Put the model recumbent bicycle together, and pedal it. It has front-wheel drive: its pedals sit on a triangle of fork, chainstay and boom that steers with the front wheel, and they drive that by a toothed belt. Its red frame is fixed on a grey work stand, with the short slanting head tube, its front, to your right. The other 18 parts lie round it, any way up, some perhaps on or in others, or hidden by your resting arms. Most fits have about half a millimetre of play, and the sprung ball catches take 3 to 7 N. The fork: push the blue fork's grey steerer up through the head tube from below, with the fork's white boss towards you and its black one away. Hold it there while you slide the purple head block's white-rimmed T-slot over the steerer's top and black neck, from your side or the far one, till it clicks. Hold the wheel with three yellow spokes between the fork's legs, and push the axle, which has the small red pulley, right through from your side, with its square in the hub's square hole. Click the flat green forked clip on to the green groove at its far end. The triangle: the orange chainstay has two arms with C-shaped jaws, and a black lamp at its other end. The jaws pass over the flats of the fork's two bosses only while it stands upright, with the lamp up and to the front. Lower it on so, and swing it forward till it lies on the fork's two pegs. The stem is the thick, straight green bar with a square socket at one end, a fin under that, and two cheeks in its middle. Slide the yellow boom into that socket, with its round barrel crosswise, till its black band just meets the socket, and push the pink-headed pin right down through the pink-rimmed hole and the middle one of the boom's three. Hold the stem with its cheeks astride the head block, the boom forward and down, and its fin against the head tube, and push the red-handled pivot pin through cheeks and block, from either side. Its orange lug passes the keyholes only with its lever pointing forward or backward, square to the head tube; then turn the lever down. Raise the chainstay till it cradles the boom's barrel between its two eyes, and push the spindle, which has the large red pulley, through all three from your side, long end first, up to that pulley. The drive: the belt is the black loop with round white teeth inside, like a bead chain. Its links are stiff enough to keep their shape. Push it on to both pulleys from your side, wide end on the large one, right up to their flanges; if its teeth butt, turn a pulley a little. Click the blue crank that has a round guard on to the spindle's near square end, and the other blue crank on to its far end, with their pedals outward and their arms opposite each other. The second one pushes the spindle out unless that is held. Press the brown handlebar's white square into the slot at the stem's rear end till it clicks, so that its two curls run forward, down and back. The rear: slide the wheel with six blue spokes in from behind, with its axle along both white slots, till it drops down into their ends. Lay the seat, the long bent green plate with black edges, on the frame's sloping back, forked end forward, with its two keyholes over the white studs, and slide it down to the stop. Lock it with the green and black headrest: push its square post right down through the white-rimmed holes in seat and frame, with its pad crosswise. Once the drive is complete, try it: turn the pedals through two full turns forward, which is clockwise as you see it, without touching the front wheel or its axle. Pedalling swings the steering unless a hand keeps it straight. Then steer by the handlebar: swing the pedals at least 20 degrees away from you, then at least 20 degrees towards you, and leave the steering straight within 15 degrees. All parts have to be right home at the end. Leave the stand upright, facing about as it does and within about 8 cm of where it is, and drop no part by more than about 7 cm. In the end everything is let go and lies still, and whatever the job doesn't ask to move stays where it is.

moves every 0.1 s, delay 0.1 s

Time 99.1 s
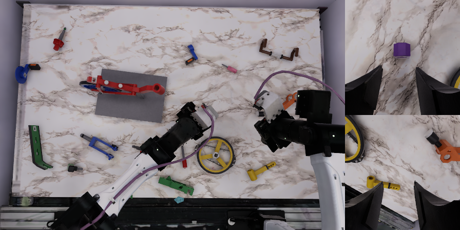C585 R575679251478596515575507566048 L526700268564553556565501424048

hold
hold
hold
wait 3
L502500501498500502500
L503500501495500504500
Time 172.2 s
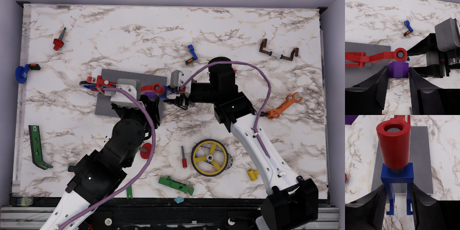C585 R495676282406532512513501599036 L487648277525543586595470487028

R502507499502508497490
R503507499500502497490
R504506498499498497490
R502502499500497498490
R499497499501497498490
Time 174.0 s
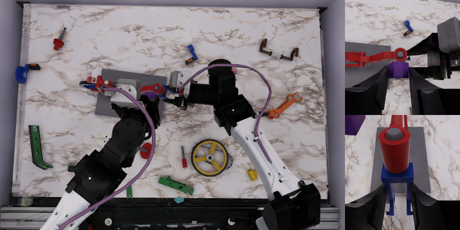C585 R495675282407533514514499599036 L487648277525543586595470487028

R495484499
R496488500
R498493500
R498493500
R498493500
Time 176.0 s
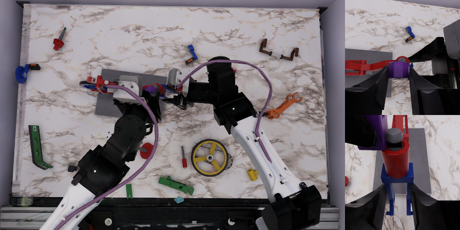C585 R494672282407534513514501599036 L488649281524540588595473487028

R498495501 L505484533507499497490
R499495501 L506486537508498495490
R498495500 L505486536510497494490
R498495498502498501490 L505489534510497494490
R497495497502497502490 L506492533511496494490
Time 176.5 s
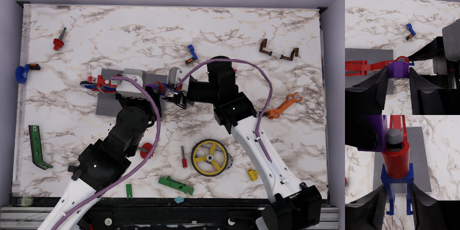C585 R495672283408536515516501599036 L488650282525544586596475485028

R497495497502497502490 L506493533511496494490
R497495497502497502490 L506495533511496494490
R497495497502497502490 L507497532511496494490
R497495496502497502490 L507498531510496494490
R497495496502497502490 L508500529510496494490
R497495496502497502490 L508500529510496494490
R497495496502497502490 L507500529510496494490
R497495496502497502490 L507500528510496495490
R497495496502497502490 L507500528510497495490
R497495496502497502490 L507500528510496495490
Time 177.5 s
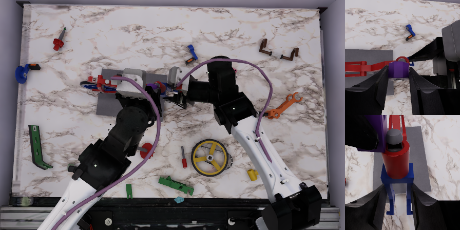C585 R495672284408536515517500599036 L488650283525543587596475485028

R497495496502497502490 L507500528509496495490
R497495495502497502490 L507500528509496495490
R497495495502497502490 L507500528509496495490
R496495495501497502490 L505499519507498496490
R497495495501497502490 L504498512505499498490
R497495495501497502490 L503498507503499499490
R497496496501497502490 L502497503502500499490
R497496496501497502490 L501497499501500500490
R497496496501497502490 L500497497500501501490
R497496496501497502490 L499497494
R497496496501497502490 L498497494
R497496496501497502490 L497496497
R497496496501497502490 L497496501
R497496496501497502490 L496496503
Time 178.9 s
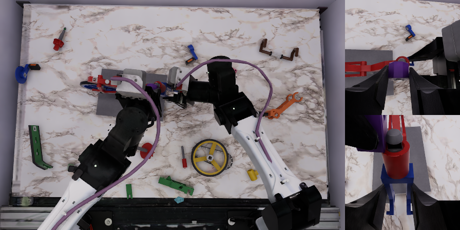C585 R495672284408536516517500599036 L488650283525543587595474485028

R497496496501497502490 L497495502
R498496496501497502490 L498495501
R497496496 L498495501
R497496496 L498495501
R497496496 L498495501
R497496496 L498495501
R497496496 L498495501
R498497496 L498495501
R497496496 L498495502
R497497496 L498495502
R498497496 L500495502
R498497496 L501495502
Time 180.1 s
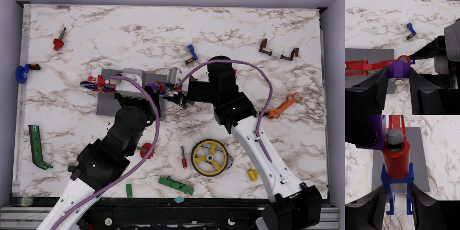C585 R495672284408536516516499599036 L488650282525544586596476484028

R497497496 L502495502
R498497496 L502496502
R498496496 L501498501
R498497496 L501498501
R498497496 L501499501
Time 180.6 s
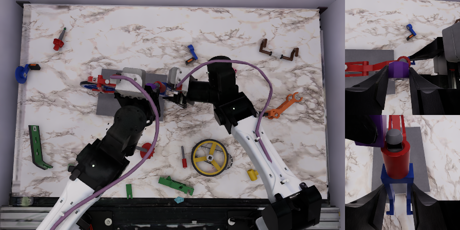C585 R495672284408536516516499599036 L488649283525544586596476484028

R497497496 L501499501
R498497496 L501499501
R498497496
R498497496
R498497496
R498497496 L499495501502498498490
R498497496 L498491502503498497490
R498497496 L498486503503497496490
R498497496 L497482504504496495490
R498497496 L496477505505496495490
R498497496 L494472506506495494490
R498497496 L490465509507493492490
R498497496 L487459512509491491490
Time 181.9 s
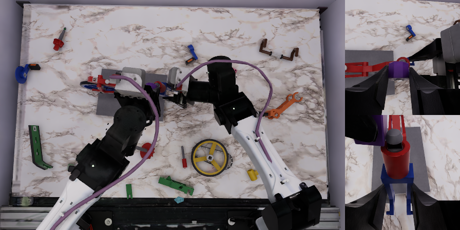C585 R495672284408536516516499599036 L488648283526543587596475484028

R498497496 L481459519510489490490
R498497496 L478466521509489491490
R498497496 L484485520506492494490
R498497496 L491498518504494496490
R498497496 L502509514502497498490
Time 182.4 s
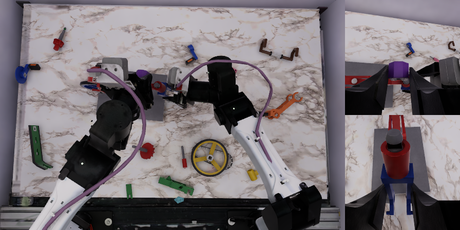C585 R495672284408536516516499599036 L483638290520532593594468490028

R497497496 L508517511500499500490
R498497496 L508519507499500501490
R498497496 L508518503499501501490
R498496496 L508517500
R498497496 L509519498498502502490
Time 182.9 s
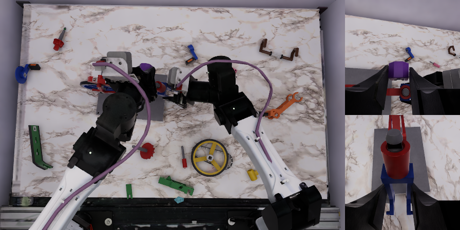C585 R495672284408536516516499599036 L485642294521530593594468490028

R498497496 L511521497497503503490
R498496496 L511523496497503504490
R498497496 L511524496497503504490
R498497496 L511523495497503504490
R498497496 L509520496497503503490
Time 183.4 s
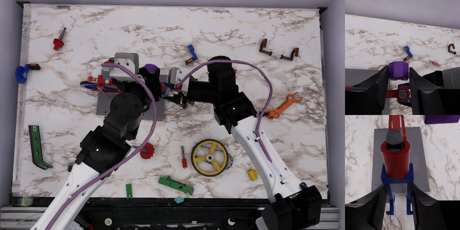C585 R495672284408536516516499599036 L489646294523531592594469487028

R498497496 L506516496497502503490
R498497496 L503513496497501502490
R497497496 L502512492497501502490
R498496496 L502512489497501502490
R498497496 L502512489497501502490
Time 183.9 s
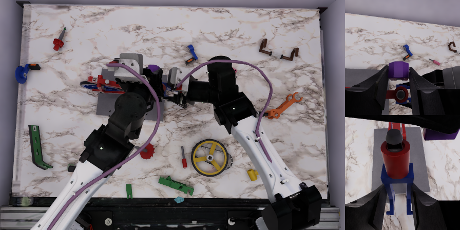C585 R495672284408536516516499599036 L490647294523532592594469487028

R498497496 L501511487497501502490
R498497496 L499506486
R498497496 L498504487
R498497496 L498501489
R497497496 L497496490
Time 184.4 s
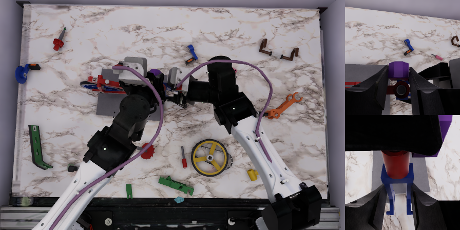C585 R495672284408536516516499599036 L490651293524535591595471486028

R498497496 L497494491
R498497496 L497494491
R498497496 L497494491
R498497496 L497494491
R498497496 L497495492
R498497496 L498496492
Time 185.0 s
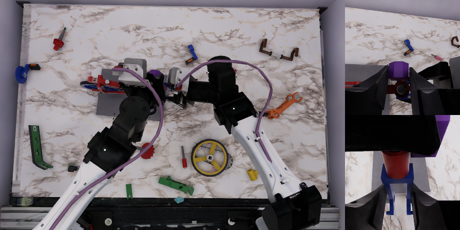C585 R495672283408536515516499599036 L490650292523533591595470487028

R498496497 L499498493
R498497497 L500502495
R498497497 L499507500
R498497497 L499510502
R498497497 L499510502
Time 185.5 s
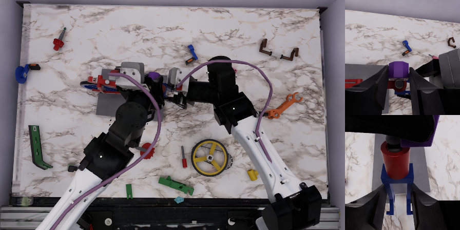C585 R495672283408535515515499599036 L490647290524532592594470486028

R498497497 L500510502
R498496497 L500510501
R498497497 L500509501
R498496498 L501509501
R498497497 L501509501
R498497497 L502509501
R498497497 L501508500
R498496497 L500503500
R498497497
R498497497
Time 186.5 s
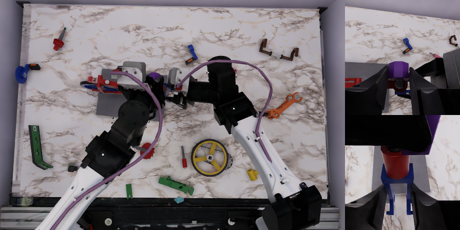C585 R495672283408535515515499599036 L490649290524534591594470486028

R497491499502498502490
R496486500504498503490
R496483501505498504490
R495480501506498504490
R495477502507498505490
R494474503508497505490
R494471503509497506490
R494471504509497506490
R494471504509497506490 L500499499505500500490
R494471503509497506490 L501498499509500499490
R494471503509497506490 L500498499509499499490
R494471503509497506490 L499499499507499499490
R494471504509497506490 L500499499504499500490
R494471503509497506490 L500499499503499500490
R494471503509497506490
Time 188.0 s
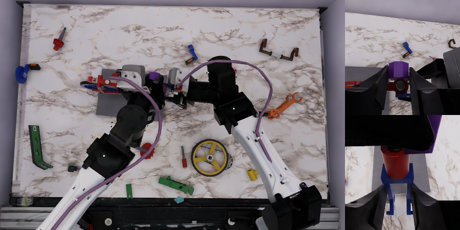C585 R495672283408535515515499599036 L490649291524528593594470485028

R494471503509497506490 L500499498
R494471503509497506490 L500499498
R494471503509497506490 L500499498
R494471503509497506490
R494471503509497506490
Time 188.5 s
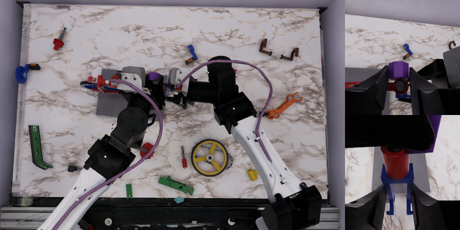C585 R495672283408535515515499599036 L490649291523526594594471485028

R494471503509497506490
R494471504509497506490 L501501496
R494471503509497506490 L501502493501501500490
R494471503509497506490 L501502491
R494471503509497506490 L502502490
R494471504509497506490 L502503489
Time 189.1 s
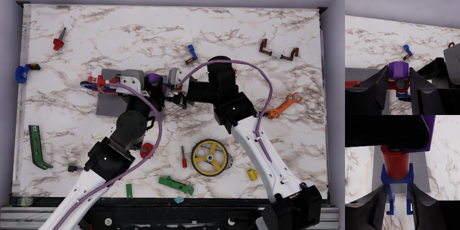C585 R495672283408535515515499599036 L489649290522523595594470486028

R494471504509497506490 L502504486497502502490
R494471504509497506490 L502504485496503502490
R494471504509497506490 L502506483495503503490
R494471504510498506490 L502507481495504503490
R494471505510498506490 L502507481494504503490
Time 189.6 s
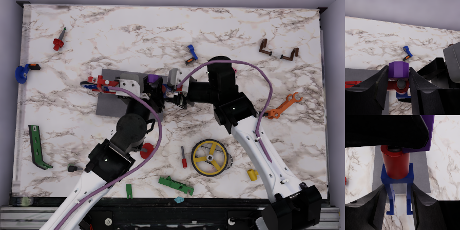C585 R495672283407535513514500599036 L489649289522522595594470486028

R494471507510499506490 L503507482494504503490
R495471508510500506490 L503507484494504503490
R495471509510500505490 L503507485495504503490
R495471509510500505490 L504507485495504503490
R495471509510500505490 L503507485495504503490
